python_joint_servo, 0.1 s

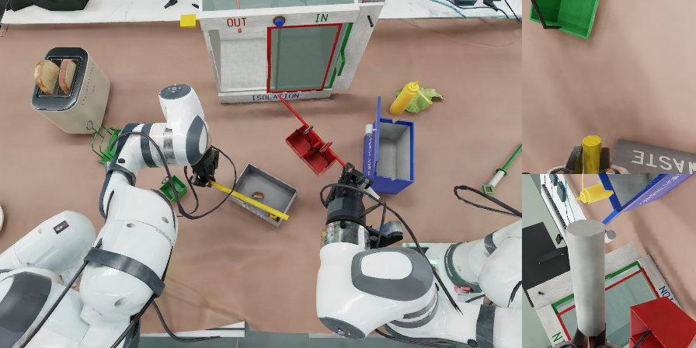R joints 41 -27 50 -141 -46 103 -126, 194 -155 366, 89 -21 -42, -27 49 -83, 6. L joints 43 -48 -85 -142 -63 103 -66, 247 200 131, -28 -6 -96, 88 -41 -23, 13. Camera -50 34 1037, 33 1 -94, -1 -100 -1
right.servo_j([0.714, -0.471, 0.880, -2.469, -0.806, 1.795, -2.191])
right.gripper.move(0.006)
left.servo_j([0.748, -0.834, -1.492, -2.472, -1.107, 1.800, -1.157])
left.gripper.move(0.013)

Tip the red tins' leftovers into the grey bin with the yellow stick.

right.servo_j([0.625, -0.402, 0.917, -2.336, -0.768, 1.636, -2.201])
right.gripper.move(0.000)
left.servo_j([0.778, -0.833, -1.562, -2.439, -1.220, 1.948, -1.061])
left.gripper.move(0.000)
